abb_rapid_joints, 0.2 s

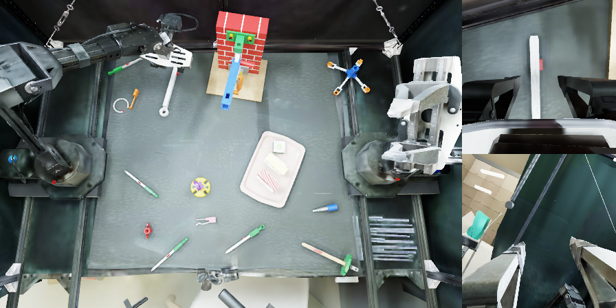R joints -13 -51 36 -60 -41 39, -72 -202 576, -42 76 49, 84 12 53, 41. L joints 43 17 13 12 48 -42, 319 167 63, 25 -5 -97, -23 -97 -1, 45. Camera -165 -10 877, 23 -1 -97, -1 -100 1
T_ROB_R: MoveAbsJ [-12.9,-50.7,36.1,-60.3,-40.7,39.3], vmax, fine, tool0;
T_ROB_R: g_MoveTo 40.6;
T_ROB_L: MoveAbsJ [42.6,16.7,13.0,12.0,47.8,-42.2], vmax, fine, tool0;
T_ROB_L: g_MoveTo 44.9;

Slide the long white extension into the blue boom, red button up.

T_ROB_R: MoveAbsJ [-12.7,-49.8,35.8,-60.2,-40.2,39.4], vmax, fine, tool0;
T_ROB_R: g_MoveTo 42.1;
T_ROB_L: MoveAbsJ [42.9,17.2,14.0,12.4,47.3,-42.2], vmax, fine, tool0;
T_ROB_L: g_MoveTo 45.8;
